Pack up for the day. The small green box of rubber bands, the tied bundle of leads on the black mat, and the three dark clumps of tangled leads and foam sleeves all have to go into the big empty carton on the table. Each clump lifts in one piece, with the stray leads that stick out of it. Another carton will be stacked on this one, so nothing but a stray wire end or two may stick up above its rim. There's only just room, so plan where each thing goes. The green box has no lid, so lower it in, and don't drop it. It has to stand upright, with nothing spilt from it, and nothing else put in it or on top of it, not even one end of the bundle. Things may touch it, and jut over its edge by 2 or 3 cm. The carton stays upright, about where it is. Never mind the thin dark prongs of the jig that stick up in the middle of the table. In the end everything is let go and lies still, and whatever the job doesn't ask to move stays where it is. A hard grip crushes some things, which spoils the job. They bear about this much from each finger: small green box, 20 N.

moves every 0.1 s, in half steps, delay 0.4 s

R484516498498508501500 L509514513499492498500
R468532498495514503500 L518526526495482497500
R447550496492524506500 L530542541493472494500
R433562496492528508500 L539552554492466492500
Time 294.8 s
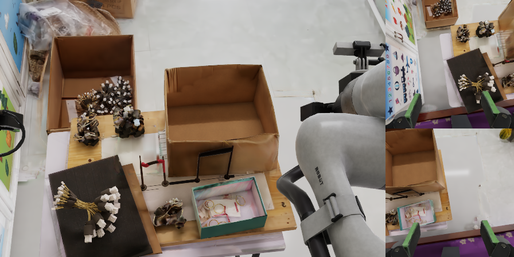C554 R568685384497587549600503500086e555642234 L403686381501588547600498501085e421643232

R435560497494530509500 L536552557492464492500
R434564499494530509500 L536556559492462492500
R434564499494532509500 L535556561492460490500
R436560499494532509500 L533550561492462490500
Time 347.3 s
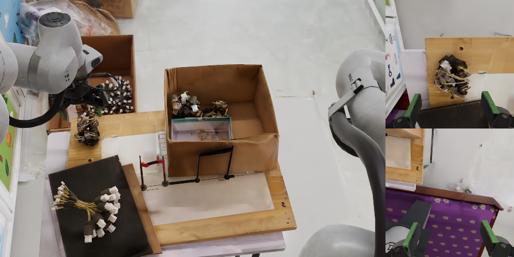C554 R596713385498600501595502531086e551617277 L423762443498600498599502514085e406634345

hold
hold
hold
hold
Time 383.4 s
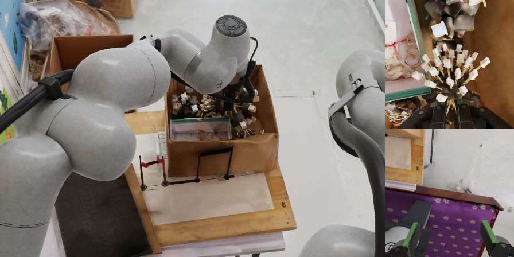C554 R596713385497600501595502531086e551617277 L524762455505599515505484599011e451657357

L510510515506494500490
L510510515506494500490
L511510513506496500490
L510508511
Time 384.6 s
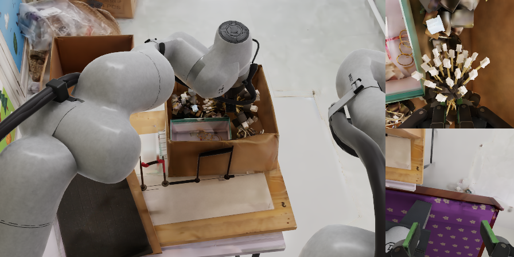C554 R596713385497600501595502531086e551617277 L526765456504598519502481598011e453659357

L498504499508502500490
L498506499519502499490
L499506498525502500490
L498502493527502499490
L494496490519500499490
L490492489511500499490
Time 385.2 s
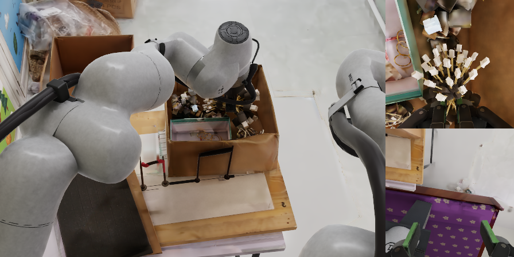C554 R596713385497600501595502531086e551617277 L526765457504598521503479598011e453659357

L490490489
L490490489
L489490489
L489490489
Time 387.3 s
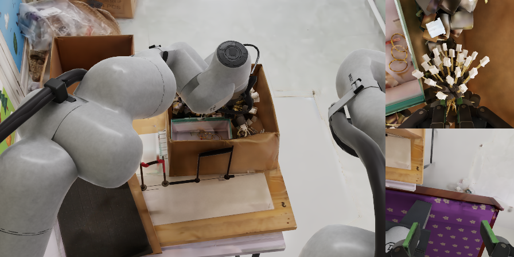C554 R596713385497600501595502531086e551617277 L526766457505594533504466594014e454655354

L497430474
L492410461
L489394449
L487386441
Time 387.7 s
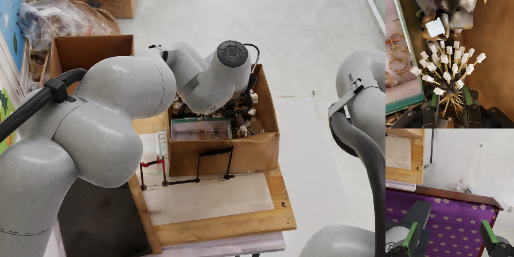C554 R596713385497600501595502531086e551617277 L526765457505594534504466594033e454654353

L482386435
L477386432494498500500
L466394427488498499500
L459398423482498499500
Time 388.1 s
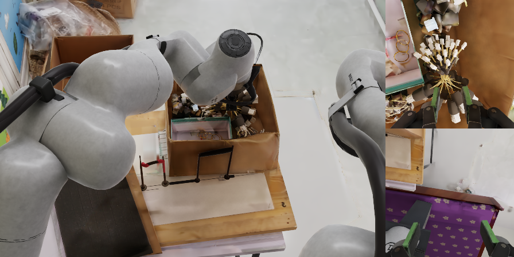C554 R596713385497600501595502531086e551617277 L526752455505593536504464593033e451647349

L443408419475500502500
L433416418468502502500
L427424418467504501540
L426428420467504499540
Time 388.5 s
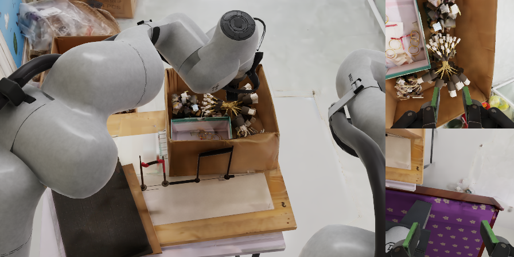C554 R596713385497600501595502531086e551617277 L524734448504594535502465594033e447636340

L438440430471504499540
L451450437476504498540
L475472456485506496533
L492490469489508495525
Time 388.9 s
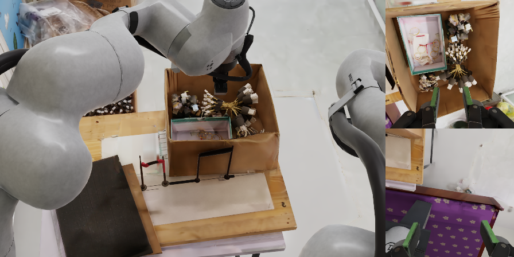C554 R596713385497600501595502531086e551617277 L514720438500598522500478598039e441628333

L503502480493508496517
L506508485493508496508
L507506489493506494500
L506504491495506495500
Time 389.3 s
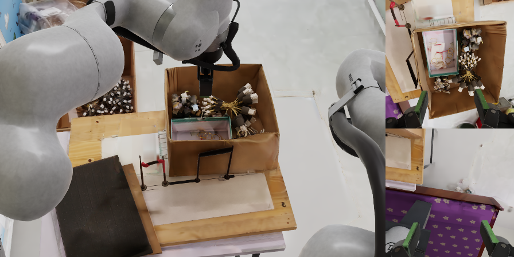C554 R596713385497600501595502531086e551617277 L506712431499599513499487599072e437624327

L505502495497506495500
L505500497
hold
hold
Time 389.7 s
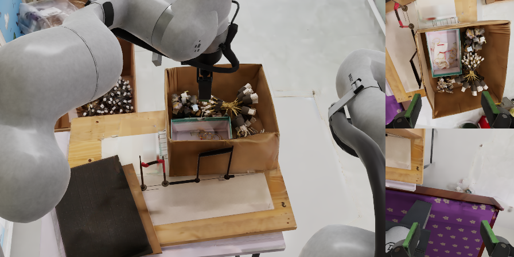C554 R596713385497600501595502531086e551617277 L506713429500599511500489599085e436624327

hold
hold
hold
hold
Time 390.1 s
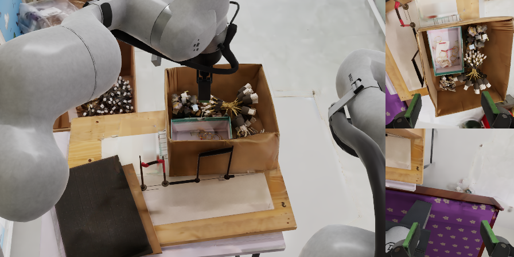C554 R596713385497600501595502531086e551617277 L506713429501600510503490599085e436624327

hold
hold
hold
hold
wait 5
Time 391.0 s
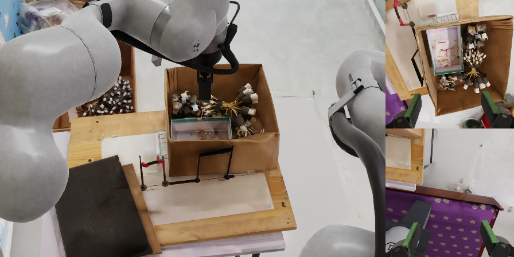C554 R596713385497600501595502531086e551617277 L507713429502599510503490599085e436624326

done
